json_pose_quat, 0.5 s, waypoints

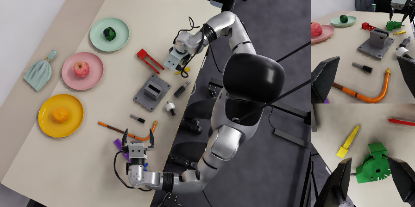R 257 -174 69, 6 -2 -100, 98 -17 7, 52. L 272 189 121, 40 -90 -20, -92 -40 -1, 82. Camera 153 304 972, 12 -27 -96, -91 -40 0
{"right": {"position": [0.257, -0.174, 0.069], "rotation": [0.027, 0.765, 0.644, 0.019], "gripper": 0.052}, "left": {"position": [0.272, 0.189, 0.121], "rotation": [0.344, 0.646, -0.426, 0.532], "gripper": 0.082}}

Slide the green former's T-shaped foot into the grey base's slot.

{"right": {"position": [0.274, -0.178, 0.072], "rotation": [0.076, 0.739, 0.667, -0.063], "gripper": 0.053}}
